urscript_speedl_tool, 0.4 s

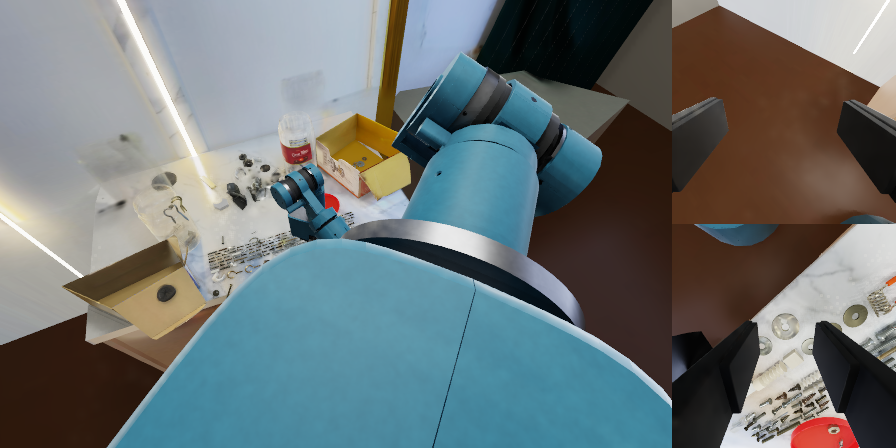R -49 793 480, 0 100 -1, -94 1 35, 35. L -664 797 -206, -67 67 32, 45 3 89, 72. Base. Head -63 54. Camera 841, 0 81 58, 100 0 0

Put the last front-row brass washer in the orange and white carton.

speedl(in_tool([0.003, 0.009, 0.053, -0.02, 0.01, 0.01]), a=5) # right
rq_move(131) # right
speedl(in_tool([0.000, 0.000, 0.000, 0.00, 0.00, 0.00]), a=5) # left
rq_move(0) # left
set_base([0.000, 0.000, 0.000])
set_head([0.00, 0.00])
